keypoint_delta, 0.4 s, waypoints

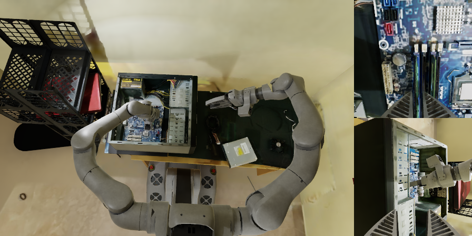R 192 1057 470, -82 58 3, -58 -82 3, 42. L -127 1321 503, 4 96 27, -100 2 8, 11. Camera 1377, 1 94 35, 100 -2 0

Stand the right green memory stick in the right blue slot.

R500500500502504500497496500 L489442489490501499510501498
